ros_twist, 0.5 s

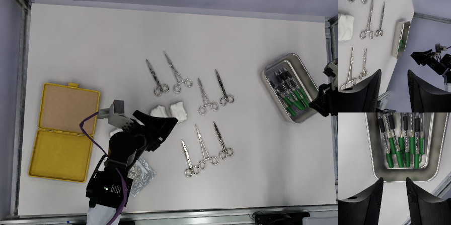R 415 -372 139, 37 20 -91, 49 -87 0, 34. L 340 117 193, 70 -56 -45, 34 -29 90, 39. Camera 303 199 850, 10 -13 -99, -1 -99 13

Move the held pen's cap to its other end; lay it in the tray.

right_twist: {linear: {x: -0.001, y: -0.001, z: -0.005}, angular: {x: 0.01, y: 0.01, z: 0.01}}
right_gripper: {position: 0.034}
left_twist: {linear: {x: 0.000, y: 0.000, z: 0.000}, angular: {x: 0.00, y: 0.00, z: 0.00}}
left_gripper: {position: 0.040}
